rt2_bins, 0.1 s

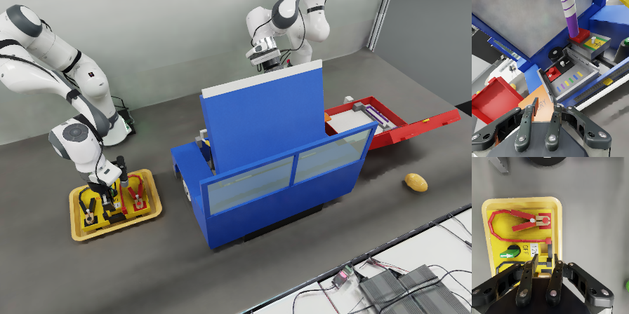R 508 -583 118, 0 0 -100, 100 -5 0, 37. L 377 178 294, 72 4 -70, -39 -81 -44, 34. Camera 1335 -459 1077, -64 29 -71, 41 91 0

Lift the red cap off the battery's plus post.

0 128 128 128 128 128 128 143 134 127 127 123 131 131 152
